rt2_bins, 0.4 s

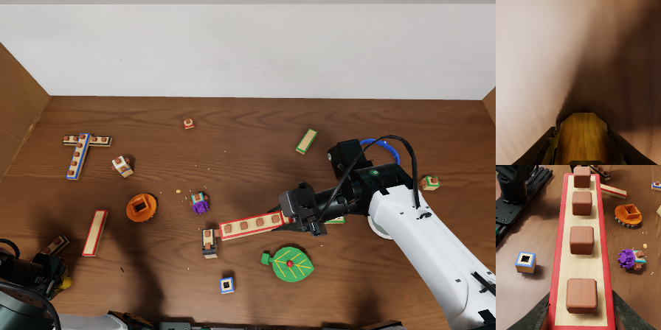R 229 -37 211, -15 87 -47, 96 25 14, 31. L 115 497 17, 2 -1 -100, 99 -17 2, 29. Camera 54 4 754, 49 3 -87, 3 -100 -2

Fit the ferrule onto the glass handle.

0 128 128 128 128 128 128 255 134 132 148 132 121 126 255
